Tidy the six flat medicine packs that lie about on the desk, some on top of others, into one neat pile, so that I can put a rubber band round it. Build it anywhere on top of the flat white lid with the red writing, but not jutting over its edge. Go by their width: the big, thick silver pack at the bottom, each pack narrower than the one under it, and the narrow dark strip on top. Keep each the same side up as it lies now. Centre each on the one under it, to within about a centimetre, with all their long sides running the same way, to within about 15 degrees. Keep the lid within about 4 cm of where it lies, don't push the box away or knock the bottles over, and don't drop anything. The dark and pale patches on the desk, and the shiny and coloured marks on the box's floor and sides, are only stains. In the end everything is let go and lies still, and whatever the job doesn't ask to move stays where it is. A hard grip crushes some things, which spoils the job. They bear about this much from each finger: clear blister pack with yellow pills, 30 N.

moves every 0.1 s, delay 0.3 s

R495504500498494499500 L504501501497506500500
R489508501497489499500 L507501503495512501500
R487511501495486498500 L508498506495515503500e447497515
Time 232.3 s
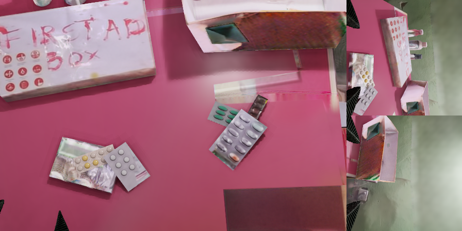C572 R586655306480527594598498521095e575676180 L443693281518529594598499482095e426636142

R485513501495484498500e539481497 L508498506494516503500e443497520
R485513502495483497500e541478499 L511500505494518504500
R486517500493483497500 L509499506494518504500
R485515501494483497500 L509498507494518504495
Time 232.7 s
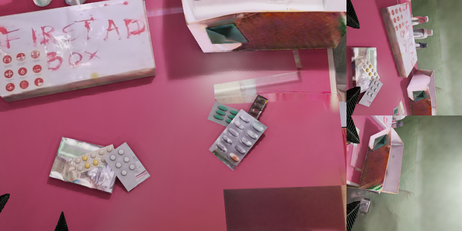C572 R581658306466531589593498537095e583673180 L446695282532537587594498466095e415636146

R485513501495483496500 L508497507495517505495
R485514501496483496495 L508497507496517505494
R485513501496483496495 L509498507496517505500
R485514501495483496495 L508499508496517506500
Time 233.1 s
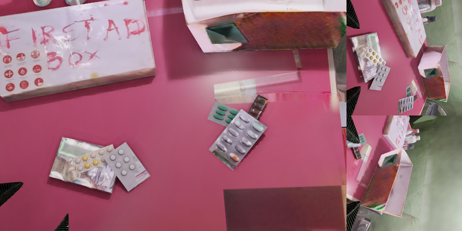C572 R575663306447539575581499558095e597665182 L451696283551548572583497444094e398638156

R485513502496483495500 L508499508496517506500e463498548
R485513502496483495500 L508499508496517506500e465494551
R485513502496483495500 L507501507496518507500
R485512502497483495500 L507500507497518507495
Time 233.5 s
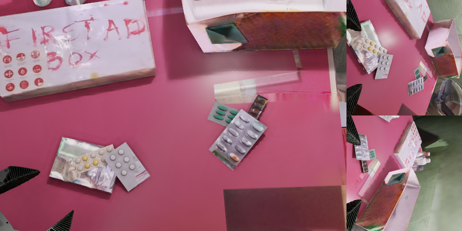C572 R569669306433546558565499576090e607659188 L455696284563556554567497426089e385639172

R485512502497483495500 L507500507497517507495
R486512502498483495500 L508501506497517507495
R487512502498483494500 L508501506498517508500
R487512502498483494500 L508501506498517508500
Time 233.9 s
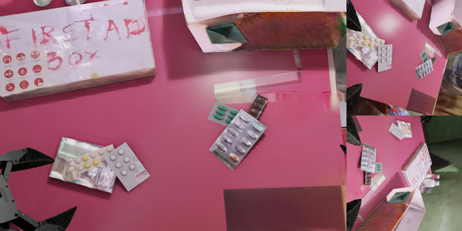C572 R562674306424552538545500590090e616652199 L459696286569565533546497411088e373635193

R486511503499483494500 L508502506498517508500
R487511503499483494495 L506503506499517508500
R486510504499483494495 L505504505499517509500
R486508505500484495495 L505504504499517509495
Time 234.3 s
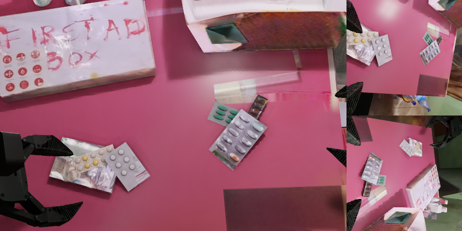C572 R556679306421559517521500598090e620646211 L463696287568572514524497403084e367622217

R484507505501484495500 L506504504499518509495
R483508504501484495500 L508504504499517509494
R482508504501483496500 L509504505500517508500
R483508505501483496500 L509503504501517508500
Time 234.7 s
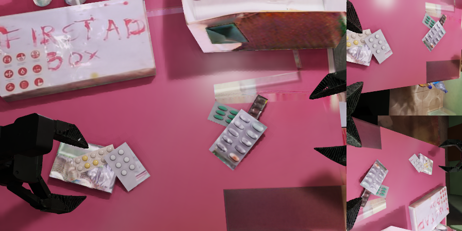C572 R551685306425566497497502600085e619645225 L466697289561580497499497400082e372601241

R482509505501483496500e485499533 L508503505502517508500
R482509504501483495500e486494532 L509502505502517508500
R485509503502484494500 L509503505502517507500
R484509504502484495500 L509503505503517507495
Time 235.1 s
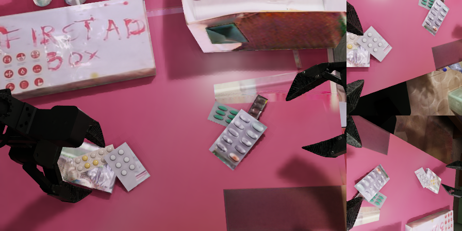C572 R546689307432571480474502596085e612649237 L469698290548586484476496403078e383592256

R483510503502483496500 L508503505503517507495
R482510503502483496495e482492529 L509502505503517507495
R483510503502484496495e484488528 L509502506504517507500
R492505504502490496500 L507501504503510504500
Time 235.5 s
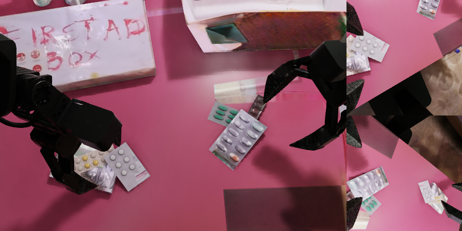C572 R540694307445576467452504588085e606648248 L472699292534591477453495412076e394588266

R492504503502491497500 L506501503502508503500
R492506502502490497500 L504502503503510503500
R489507501502491498500e491489516 L506501503503510503500
R492504501501494499500e497484512 L503501502502506502500
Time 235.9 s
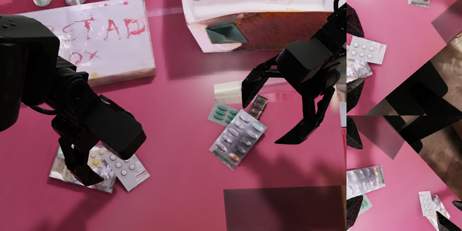C572 R535698308456580459437504577080e600645257 L475700293523594476437495422073e403585272

R499503502501495497500 L503501502502505502500
R499503503502495498500 L503501502501506502500
R494504501501494498500 L504501502502506502500
R494504500501494498500e494488511 L503501503502506502500
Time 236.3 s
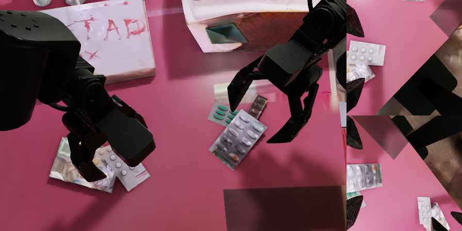C572 R532700308462581456429505570080e597643262 L477700294516596477429495430073e408585275

R493504500501494499500e495484512 L503501502502506502500
R500501502501496498500 L502501502501503501500
R501500503
hold
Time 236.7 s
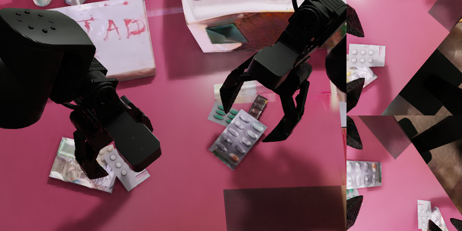C572 R530702308467583454423505564080e594641265 L478701295512597478424495436073e411584276

hold
hold
hold
hold
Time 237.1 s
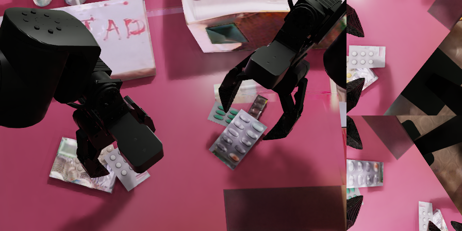C572 R530702309469583454422506563080e594638267 L478701295511597478423495437073e412584277

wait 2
L500508500501501501500
L499517500502501503500
L499523499502501503500
L498523499
L498518499
L498514499
L499509500
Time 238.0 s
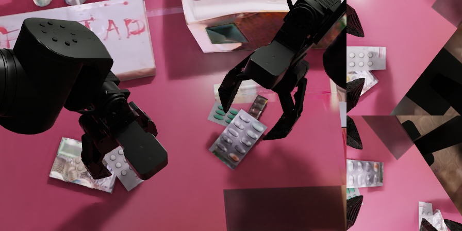C572 R530702309469583454422506562080e594638267 L479707296508598481422494438073e415586279

L498506500
L499503500500500501471
L499502500500500501471
L499501500500499500477
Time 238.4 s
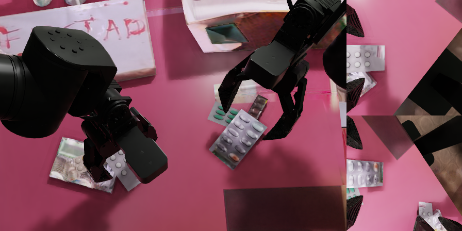C572 R530702309469583454422506562080e594638267 L478712295508598481422494438073e416589280

L499500500500499500491
L499500500500499500495
L499500499500500500495
L499500499500500500495
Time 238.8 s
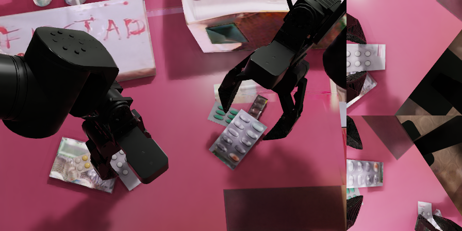C572 R530702309469583454422506562080e594638267 L478712296507598481422494438050e417590280

L499495499500500500505
L500490500
L500481501
L501474501
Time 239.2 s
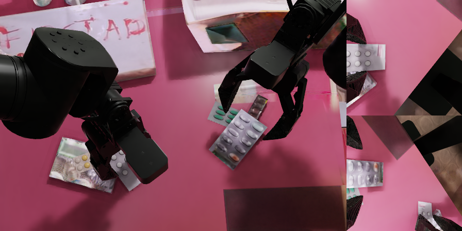C572 R530702309469583454422506562080e594638267 L478712295507598481422494438050e416589280

L502482502
L502493502
hold
hold
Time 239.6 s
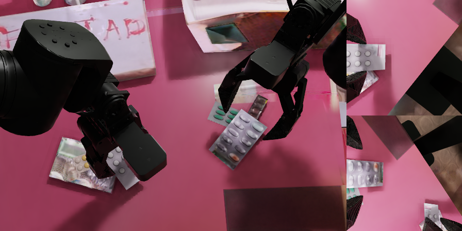C572 R530702309469583454422506562080e594638267 L478705295507598481422493438050e415586278

L490500502499498499500
L478502504498496498500
L468503507498494497500
L466503508499494497500
L465502509499494497500
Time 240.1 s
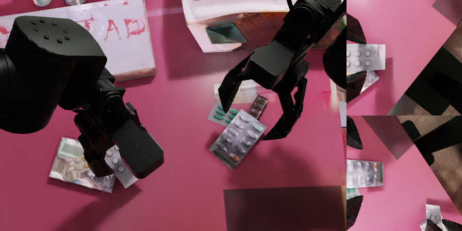C572 R530702309469583454422506562080e594638267 L476705296509598480423494437050e412586277

L466501509498494497500
L465500510498494497500
L465499509499494497500
L465498509499493496500
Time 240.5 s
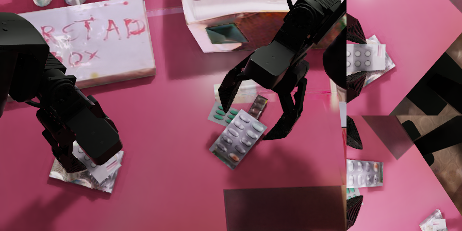C572 R530702309469583454422506562080e594638267 L463705298515596478427495432050e400588271

L465498509499493496500
L465498510499493497500
L465497509499494497500
L465497510499494497500
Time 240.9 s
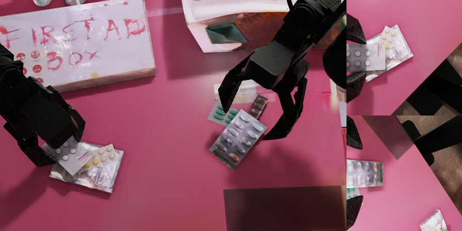C572 R530702309469583454422506562080e594638267 L450705301522595477433497426050e390592264

L464499510499493497500
L466505509499494497500
L468511506499494497500
L478521504499495498500
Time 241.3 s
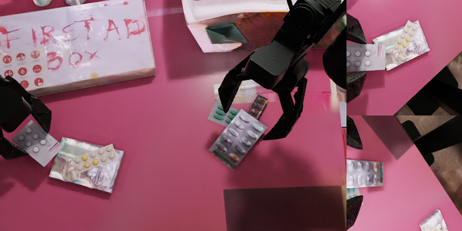C572 R530702309469583454422506562080e594638267 L436703305528593477439499421050e384596258

L486528502499497499500
L494523499
L497514499
L500507501
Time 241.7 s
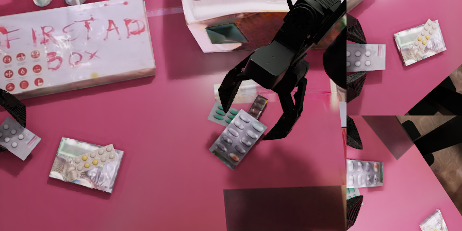C572 R530702309469583454422506562080e594638267 L426709307534592478444501417050e381601256

L500504501
L500502501500500500515
L500501501500500500515
L500499501500500500512
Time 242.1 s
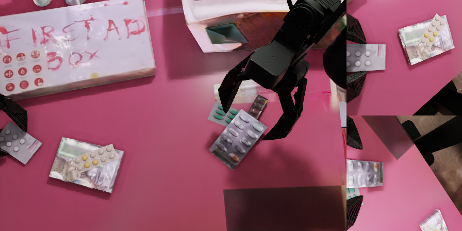C572 R530702309469583454422506562080e594638267 L425714307534591477445500417050e382604259

L500498501500500500505
L505483501501497501500
L511467500501493502500
L522465498503488502500
